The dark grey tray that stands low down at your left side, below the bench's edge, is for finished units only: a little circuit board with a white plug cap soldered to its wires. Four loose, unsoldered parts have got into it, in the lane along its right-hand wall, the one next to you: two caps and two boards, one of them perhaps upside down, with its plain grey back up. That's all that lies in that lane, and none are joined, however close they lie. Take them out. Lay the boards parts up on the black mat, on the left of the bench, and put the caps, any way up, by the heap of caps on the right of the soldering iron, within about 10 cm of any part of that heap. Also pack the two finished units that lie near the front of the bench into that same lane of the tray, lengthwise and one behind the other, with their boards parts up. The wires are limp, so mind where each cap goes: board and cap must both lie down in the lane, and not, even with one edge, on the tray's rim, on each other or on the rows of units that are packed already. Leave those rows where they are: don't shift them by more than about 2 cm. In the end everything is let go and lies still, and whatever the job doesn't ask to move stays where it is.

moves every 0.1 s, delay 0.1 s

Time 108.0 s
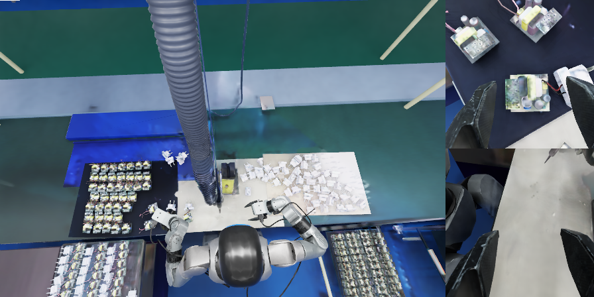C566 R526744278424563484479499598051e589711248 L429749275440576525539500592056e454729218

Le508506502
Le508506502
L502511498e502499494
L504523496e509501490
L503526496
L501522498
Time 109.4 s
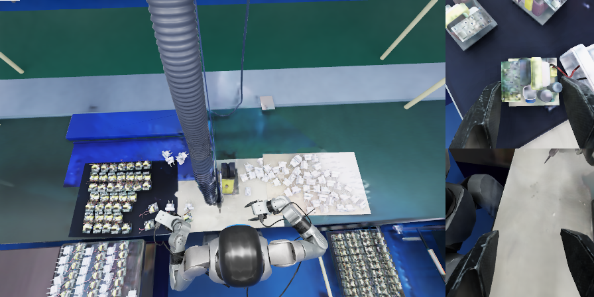C566 R526744278424563484479499598051e589711248 L427753272439575524538501592046e455729215

L495481499
L500496499
L499498499
L499498500
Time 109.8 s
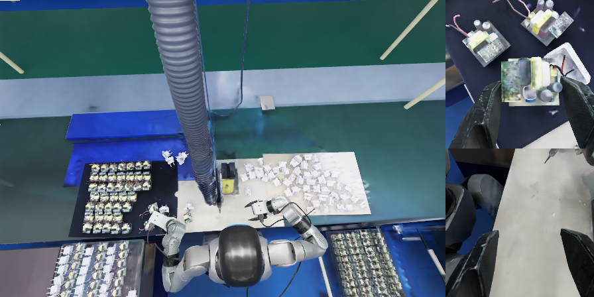C566 R526744278424563484479499598051e589711248 L426748272440576526539499592046e451726215

hold
hold
hold
hold
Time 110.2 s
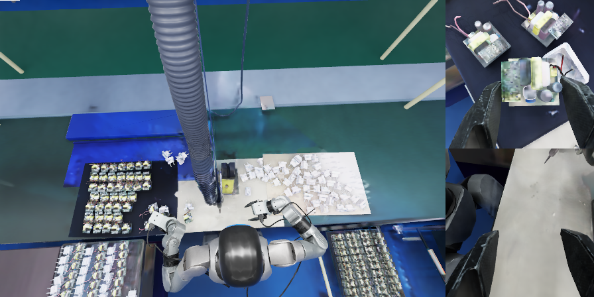C566 R526744278424563484479499598051e589711248 L426748272440576526538499592046e451725213

L492482491502502504490
L485464482504504509490
L477462478506503509490
L475472479506501507490e500467468
